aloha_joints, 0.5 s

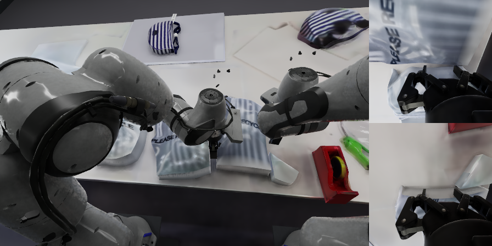R joints -11 5 19 -153 -3 158 -71, 417 -232 66, 1 1 -100, -99 15 -1, 88. L joints -19 15 -18 -144 11 158 -139, 361 6 43, 0 -1 -100, -100 -2 0, 88. Camera -6 -7 838, 51 16 -84, 9 -99 -13
[-0.324, 0.255, -0.323, -2.515, 0.184, 2.758, -2.421, 0.99, -0.190, 0.093, 0.339, -2.667, -0.057, 2.764, -1.246, 1.00]

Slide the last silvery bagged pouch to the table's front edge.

[-0.268, -0.143, -0.358, -2.620, -0.032, 2.526, -2.023, 0.98, -0.196, -0.243, 0.341, -2.721, 0.133, 2.537, -1.284, 1.00]
